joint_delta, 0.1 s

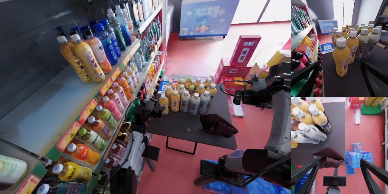R joints -12 78 97 -83 -6 -12, 279 -273 303, 46 2 -89, 1 -100 -1, 98. L joints 8 28 11 5 28 5, 266 188 186, 92 -34 -19, -35 -94 0, 98. Camera -182 34 799, 60 31 -74, 30 -94 -15

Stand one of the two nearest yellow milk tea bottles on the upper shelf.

L498494503505504496500
